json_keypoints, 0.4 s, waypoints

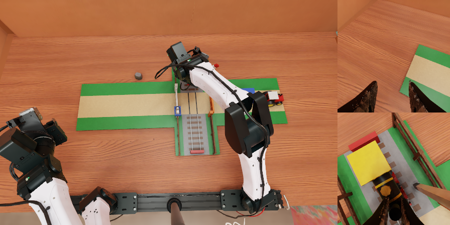R 486 -76 65, 44 -24 -87, -52 -85 -3, 13. L 250 419 185, 74 35 -58, 43 -90 0, 41. Camera 61 35 795, 34 -1 -94, -3 -100 0
{"right": {"points": [432.8, -47.9, 168.5, 494.1, -62.4, 65.0, 477.2, -90.3, 64.1]}, "left": {"points": [161.8, 376.9, 254.4, 263.4, 391.7, 185.3, 236.9, 446.8, 185.1]}}

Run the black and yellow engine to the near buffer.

{"right": {"points": [262.5, -53.1, 172.8, 322.8, -76.9, 71.3, 312.1, -93.8, 70.9]}, "left": {"points": [161.9, 377.0, 254.3, 263.8, 391.4, 185.4, 236.9, 447.4, 185.2]}}
